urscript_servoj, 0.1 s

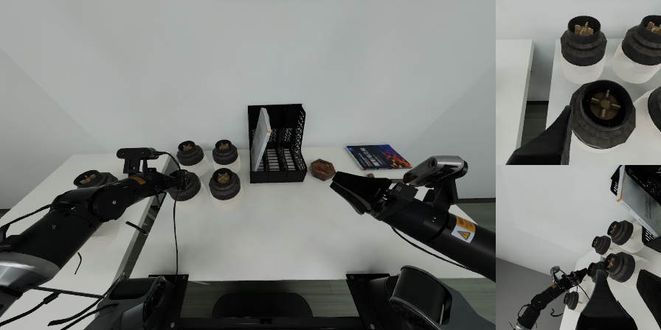R joints 41 25 -24 30 8 34, 169 -138 307, 71 70 -8, 25 -36 -90, 36. L joints 2 50 -34 -3 26 4, 278 303 200, 77 2 -63, 1 -100 -1, 100. Camera 1 40 539, 68 3 -73, 0 -100 -3
servoj([0.7139, 0.4321, -0.4103, 0.5284, 0.1367, 0.5883]) # right
rq_move(162) # right
servoj([0.0366, 0.8774, -0.6011, -0.0568, 0.4590, 0.0630]) # left
rq_move(0) # left

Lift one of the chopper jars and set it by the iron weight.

servoj([0.9642, 0.5624, -0.5070, 0.7734, 0.0225, 0.8074]) # right
servoj([0.0418, 0.8891, -0.6133, -0.0727, 0.4653, 0.0756]) # left
